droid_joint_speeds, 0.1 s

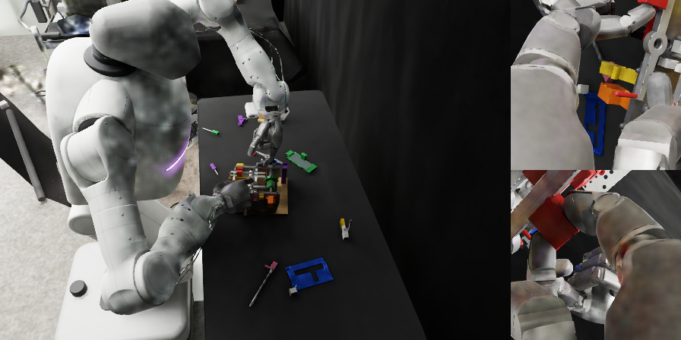R joints 41 -62 4 119 -102 -34 -23, 298 -21 136, 12 77 -63, -99 15 -2, 17, tips -43 -82 195, -41 -106 196, -24 -78 97, -5 -82 91, 16 -87 80. L joints 112 -24 -53 83 -1 29 -6, 356 39 190, -74 -57 -37, 44 1 -90, 48, tips -50 67 199, -48 123 199, -25 77 99, -5 79 94, 14 83 85. Camera 259 -829 1058, 8 68 -73, 99 -12 0

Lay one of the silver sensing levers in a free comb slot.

[-0.32, 0.07, 0.35, -0.05, -0.11, 0.12, 0.02, 1.00, 0.000, 0.000, 0.000, 0.000, 0.000, 0.000, 0.000, 0.000, 0.000, 0.000, 0.000, 0.000, 0.000, 0.000, 0.000, 0.00, 0.00, 0.00, 0.00, 0.00, 0.00, 0.00, 0.47, 0.000, 0.000, 0.000, 0.000, 0.000, 0.000, 0.000, 0.000, 0.000, 0.000, 0.000, 0.000, 0.000, 0.000, 0.000]
